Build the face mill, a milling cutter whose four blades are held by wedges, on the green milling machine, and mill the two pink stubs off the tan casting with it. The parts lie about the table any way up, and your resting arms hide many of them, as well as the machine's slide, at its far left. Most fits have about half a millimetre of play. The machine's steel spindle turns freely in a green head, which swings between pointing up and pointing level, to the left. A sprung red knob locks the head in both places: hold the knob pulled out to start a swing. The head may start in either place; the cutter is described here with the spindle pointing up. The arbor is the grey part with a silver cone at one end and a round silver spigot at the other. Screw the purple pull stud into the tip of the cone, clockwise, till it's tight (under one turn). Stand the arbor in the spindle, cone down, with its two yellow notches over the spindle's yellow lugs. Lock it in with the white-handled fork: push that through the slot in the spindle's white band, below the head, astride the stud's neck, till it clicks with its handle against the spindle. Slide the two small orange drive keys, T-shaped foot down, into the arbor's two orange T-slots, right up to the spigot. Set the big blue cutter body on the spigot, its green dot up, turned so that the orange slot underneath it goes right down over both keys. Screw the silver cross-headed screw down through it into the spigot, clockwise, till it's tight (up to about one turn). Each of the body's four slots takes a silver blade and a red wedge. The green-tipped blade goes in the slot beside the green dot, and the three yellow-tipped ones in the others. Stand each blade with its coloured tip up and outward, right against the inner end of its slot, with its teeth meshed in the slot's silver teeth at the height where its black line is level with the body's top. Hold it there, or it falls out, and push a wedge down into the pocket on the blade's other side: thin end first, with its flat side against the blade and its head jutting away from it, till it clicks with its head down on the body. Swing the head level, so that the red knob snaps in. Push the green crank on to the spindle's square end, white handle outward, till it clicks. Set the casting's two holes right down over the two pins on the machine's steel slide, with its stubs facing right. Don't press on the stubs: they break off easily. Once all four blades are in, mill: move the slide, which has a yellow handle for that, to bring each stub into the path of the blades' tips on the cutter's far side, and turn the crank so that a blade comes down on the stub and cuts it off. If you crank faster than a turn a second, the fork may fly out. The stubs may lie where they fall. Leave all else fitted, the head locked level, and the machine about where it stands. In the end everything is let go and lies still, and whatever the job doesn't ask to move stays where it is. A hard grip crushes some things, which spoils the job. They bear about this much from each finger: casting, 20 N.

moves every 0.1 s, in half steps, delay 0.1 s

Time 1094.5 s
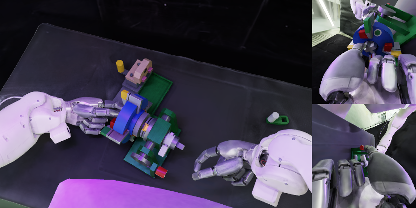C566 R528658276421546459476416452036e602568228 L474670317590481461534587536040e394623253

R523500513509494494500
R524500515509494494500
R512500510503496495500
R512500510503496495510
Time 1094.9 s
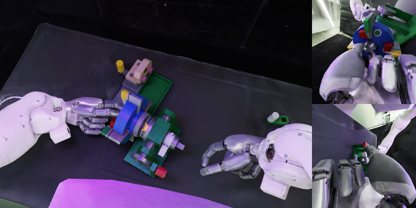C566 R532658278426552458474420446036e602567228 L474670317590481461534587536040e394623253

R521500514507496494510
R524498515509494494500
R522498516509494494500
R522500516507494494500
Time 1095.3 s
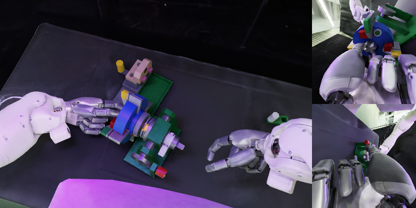C566 R537658281430557458473424441045e602566228 L474670317590481461534587536040e394623253

R524500515507494494500
R514500509505496497500
R512500510505496495500
R519500512507496494500
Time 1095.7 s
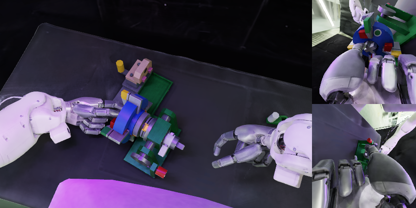C566 R541658284434562458472428437045e602565227 L474670317590481461534587536040e394623253

R523500513507494494500
R524500515507494494500
R522500516507494494500
R522500516506494492500
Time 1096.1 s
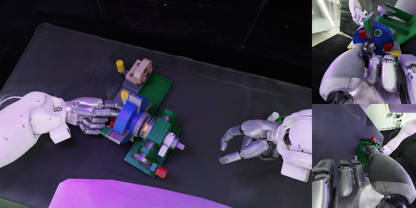C566 R546658287438567459472432432045e602565227 L474670317590481461534587536040e394623253

R514500509505496495500
R514500509505496497500
R519500512507494494500
R521500514507494494500
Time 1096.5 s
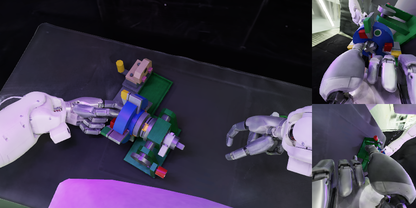C566 R550658289443572460472437428045e601564227 L474670317590481461534587536040e394623253

R522502516507494494500
R524502515509494494500
R521502514509494494500e505506495
R514500509505498495500
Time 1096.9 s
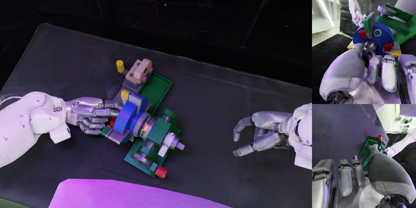C566 R555659292448577462472443423045e601564228 L474670317590481461534587536040e394623253

R514502509503498495500
R520504514507494494500
R521506514507492494500
R521506514507494494500
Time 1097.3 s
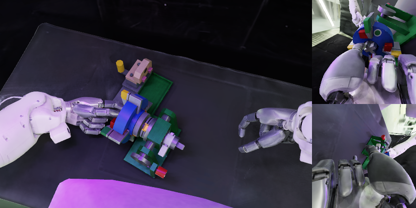C566 R559659295453580463473447419045e602565227 L474670317590481461534587536040e394623253

R521506514507494494500
R521504514507494494500
R514502509505496497500
R515506511505496497500
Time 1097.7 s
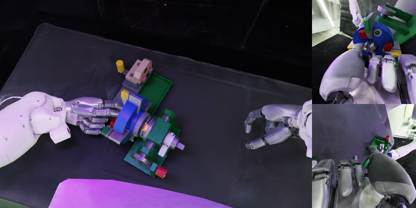C566 R563660298458584466474453416045e601565228 L474670317590481461534587536040e394623253

R520508514507496494500
R520508514506494492500
R521508514507494494500
R521510514507494494500
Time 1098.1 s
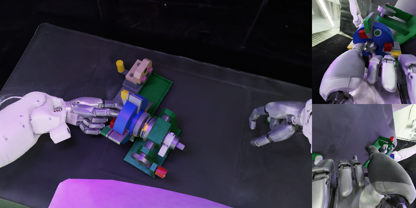C566 R568662300463587468475458413045e601566229 L474670317590481461534587536040e394623253

R521510514509494494500
R515506511507496496500
R517508511505496495500
R519510512505494495500
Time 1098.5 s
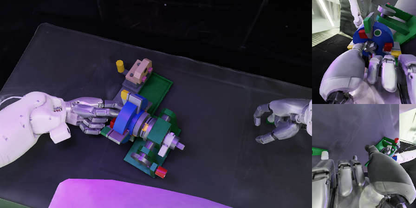C566 R572663303468590472477464410045e601567230 L474670317590481461534587536040e394623253

R519510512507494494500
R520510514507496494500
R520512514507494494500
R521512512507494494500
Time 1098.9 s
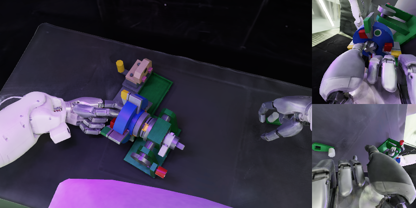C566 R576666306473593475479469407045e600568231 L474670317590481461534587536040e394623253

R517510511505496495500
R517510513507496494500
R519510512507494494500
R519512512507494494500
